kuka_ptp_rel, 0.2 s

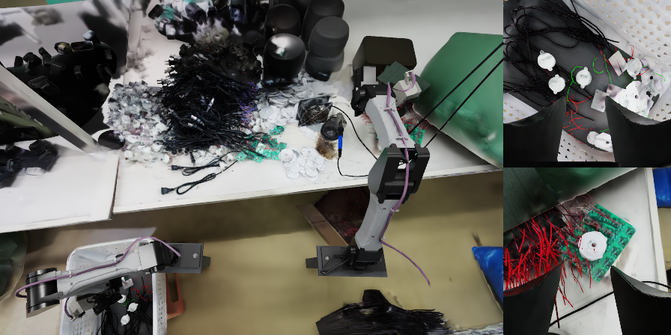R joints 0 124 110 -56 64 66, 471 -446 163, 16 -90 -42, -98 -19 2, 62. L joints 111 158 44 63 -16 -17, -159 617 -239, -47 46 -75, 71 70 -2, 49. Camera -31 16 920, 37 2 -93, 2 -100 -2

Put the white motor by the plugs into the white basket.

R: GRIP(61.6)
L: PTP_REL {A1 -1.20, A2 -13.30, A3 -5.44, A4 -8.02, A5 -0.71, A6 -0.88}
